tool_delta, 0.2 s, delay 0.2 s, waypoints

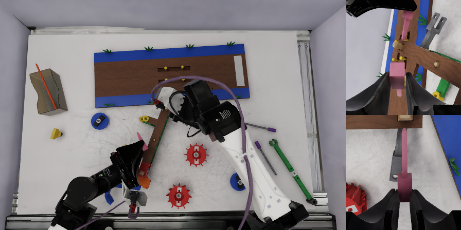R 54 702 91, -40 90 16, 34 -1 94, 13. L -85 647 -11, 86 17 49, 16 81 -56, 14. Camera 841, 1 99 13, 100 -1 0

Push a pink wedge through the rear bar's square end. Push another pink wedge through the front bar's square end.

R503501502500501500487 L500500500501500500486
